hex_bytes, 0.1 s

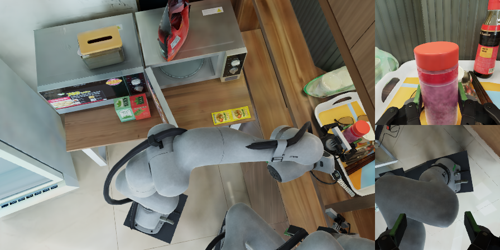R 367 1142 0, -31 94 15, 77 34 -54, 86. L 586 1074 352, 89 12 45, 45 0 -89, 50. Camera 1589, 0 94 34, 100 0 0

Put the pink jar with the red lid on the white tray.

800800800800800800008800800800800800800E28
